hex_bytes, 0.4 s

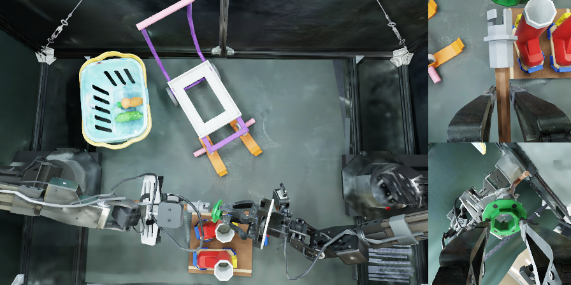R 15 663 -74, -92 25 29, -1 75 -66, 32. L -102 695 -60, 60 80 -1, -2 0 -100, 12. Camera 866, -1 99 15, 100 1 0

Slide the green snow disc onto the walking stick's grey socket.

7FD81A8348257F3808FFF800800800800800800FFF
